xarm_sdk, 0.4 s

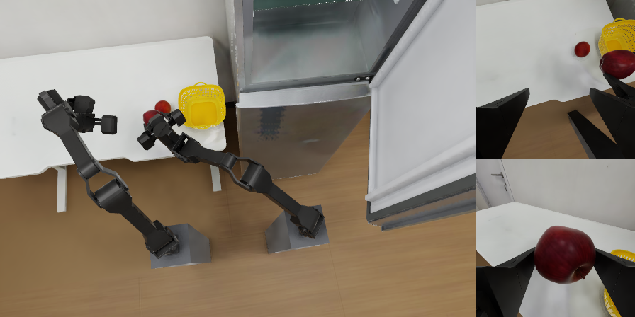R 459 264 183, 80 51 -33, 54 -84 2, 69. L 434 430 264, 44 -15 -88, -26 -96 4, 86. Camera -85 14 1224, 32 -4 -95, -13 -99 0
right.set_servo_cartesian([459.1, 264.3, 182.9, 177.3, -70.5, 35.4])
right.set_gripper_position(681)
left.set_servo_cartesian([434.3, 430.4, 263.6, 177.7, -27.7, -14.2])
left.set_gripper_position(850)

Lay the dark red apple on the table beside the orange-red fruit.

right.set_servo_cartesian([471.1, 289.2, 88.5, 176.4, -71.0, 35.1])
right.set_gripper_position(626)
left.set_servo_cartesian([434.2, 430.4, 263.6, 177.7, -27.6, -14.3])
